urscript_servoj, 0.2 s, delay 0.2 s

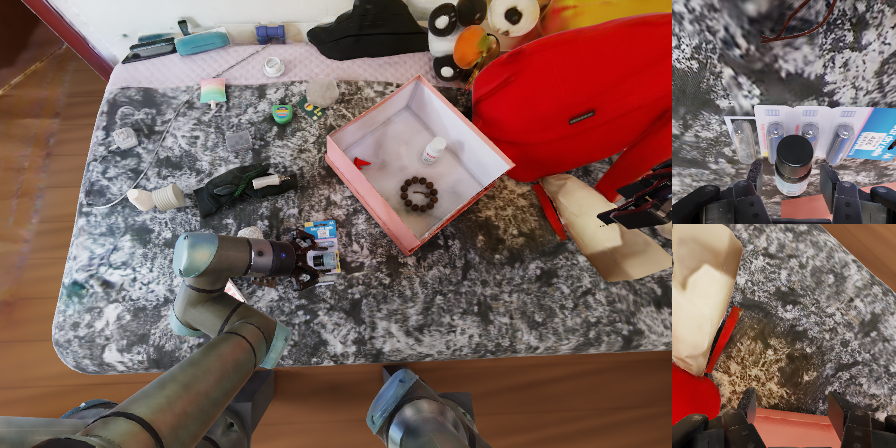R joints 46 -92 98 -98 -92 -85, 437 -495 291, -1 -3 -100, -67 74 -2, 61. L joints 60 -66 141 -194 -126 47, 392 0 44, 5 -70 -71, 100 8 -1, 50. Camera 304 -16 713, 26 -2 -97, -3 -100 2
servoj([0.8031, -1.5972, 1.7046, -1.7103, -1.6033, -1.4872]) # right
rq_move(77) # right
servoj([1.0513, -1.1503, 2.4558, -3.3895, -2.2054, 0.8180]) # left
rq_move(108) # left

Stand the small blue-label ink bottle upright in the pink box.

rq_move(75) # right
servoj([1.0428, -1.1177, 2.4519, -3.4240, -2.2012, 0.8088]) # left
rq_move(225) # left
